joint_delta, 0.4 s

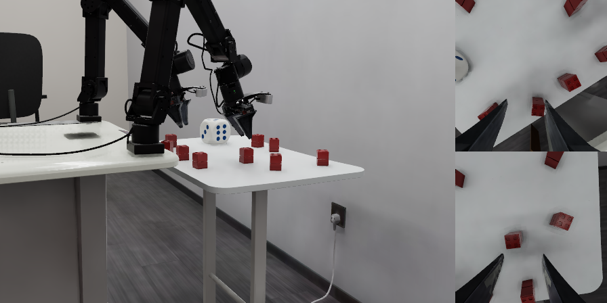R joints 31 102 59 -31 13 37, 330 -155 89, 32 -6 -95, -15 -99 1, 56. L joints -44 91 48 -27 -4 -7, 241 82 97, 25 -19 -95, -59 -81 0, 57. Camera -336 -1368 290, 44 88 -18, 89 -45 1

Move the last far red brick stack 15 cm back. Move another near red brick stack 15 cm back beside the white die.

R532544501551496478501 L415391348535473436501
